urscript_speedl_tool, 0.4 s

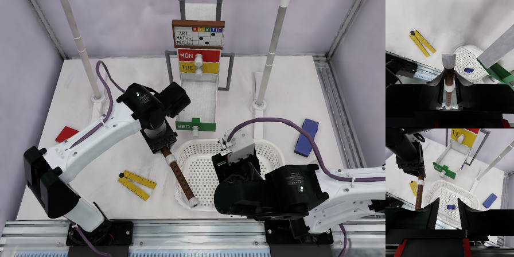R 71 644 299, -34 35 87, 91 -11 40, 48. L -102 744 381, -8 96 28, 86 -8 50, 23. Camera 944, -2 86 51, 100 2 0

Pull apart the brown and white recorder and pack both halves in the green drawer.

speedl(in_tool([-0.039, -0.101, 0.005, 0.19, -0.07, -0.07]), a=5) # right
rq_move(118) # right
speedl(in_tool([0.028, -0.005, 0.009, 0.03, 0.01, -0.14]), a=5) # left
rq_move(255) # left
